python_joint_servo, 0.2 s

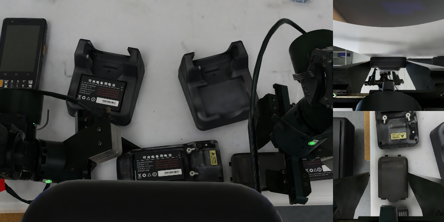R joints 10 127 79 -40 -22 98, 376 -115 35, -4 38 -92, 100 4 -3, 63. L joints -5 136 61 7 60 66, 374 62 15, 11 -89 -45, 99 12 1, 68. Camera -9 4 849, 50 1 -87, 2 -100 0
right.servo_j([0.173, 2.224, 1.375, -0.694, -0.392, 1.711])
right.gripper.move(0.063)
left.servo_j([-0.081, 2.374, 1.063, 0.122, 1.053, 1.145])
left.gripper.move(0.068)

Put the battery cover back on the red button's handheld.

right.servo_j([0.167, 2.240, 1.372, -0.652, -0.398, 1.704])
right.gripper.move(0.065)
left.gripper.move(0.027)
